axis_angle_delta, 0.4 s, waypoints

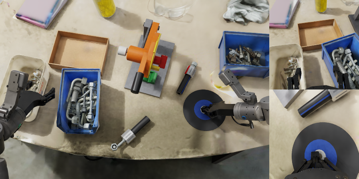R 435 -238 14, 23 64 -73, 58 -70 -42, 0. L 466 308 153, 77 -26 -58, -30 -95 3, 72. Camera 118 9 1100, 34 0 -94, 0 -100 0

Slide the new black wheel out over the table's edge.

right position: -3.9 3.9 -0.3; rotation: -0.25 0.94 0.23 1.4
